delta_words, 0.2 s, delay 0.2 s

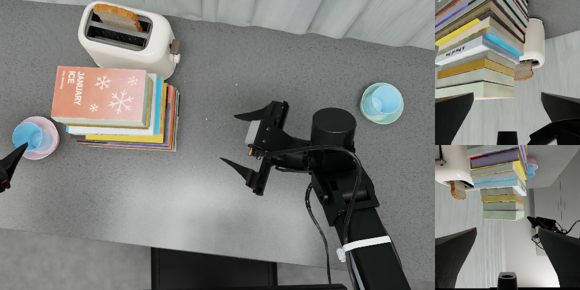R 42 642 77, -88 40 27, -32 -6 -95, 83. L -381 639 84, 50 57 65, -80 2 60, 84. Camera 961, 2 99 10, 100 -2 0

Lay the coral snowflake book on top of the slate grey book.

R right 1 down 1 tipaway 0 open 1 L left 2 tipaway 0 close 1
